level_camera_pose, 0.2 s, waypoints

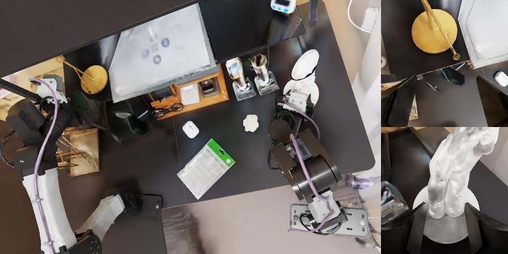R 19 1018 346, 33 13 94, 94 2 -33, 55. L -575 767 300, 5 55 83, 100 2 -7, 87. Camera 1083, -30 92 25, 95 31 0
R505755336533513594594502467055 L356692325505555583600502493087

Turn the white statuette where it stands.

R510757334563514577578499437034
